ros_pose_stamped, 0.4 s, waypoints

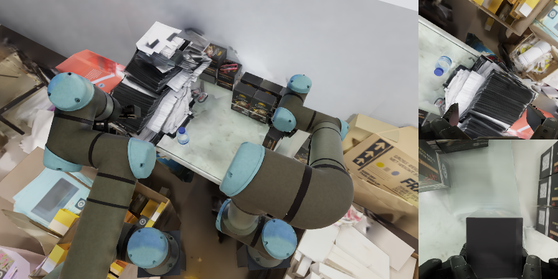R 442 -313 133, 0 0 -100, -68 -74 0, 60. L 370 279 409, 46 2 -89, -1 100 2, 87. Camera -103 23 1041, 50 -3 -86, -6 -100 0
right_pose: {position: {x: 0.4425, y: -0.3128, z: 0.1326}, orientation: {x: 0.931, y: -0.364, z: -0.002, w: 0.001}}
right_gripper: {position: 0.0597}
left_pose: {position: {x: 0.3701, y: 0.2788, z: 0.4087}, orientation: {x: -0.001, y: 0.972, z: 0.008, w: 0.234}}
left_gripper: {position: 0.0872}

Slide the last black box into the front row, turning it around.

right_pose: {position: {x: 0.4762, y: -0.3371, z: 0.1329}, orientation: {x: 0.817, y: -0.577, z: -0.002, w: 0.001}}
right_gripper: {position: 0.0591}
left_gripper: {position: 0.0873}
